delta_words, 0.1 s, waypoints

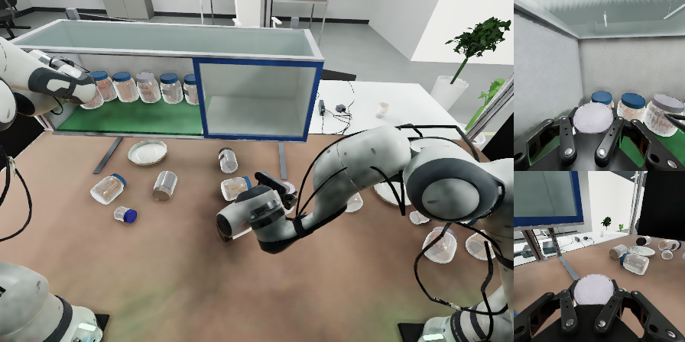R 137 694 606, 61 37 71, 76 0 -65, 72. L -676 444 933, -11 25 96, 99 -1 12, 71. Camera 822, 2 71 71, 100 -3 0

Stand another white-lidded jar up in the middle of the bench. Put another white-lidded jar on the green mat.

R down 4 near 1 tipaway 0 close 10 L down 4 away 11 tipaway 1 cw 1 close 9
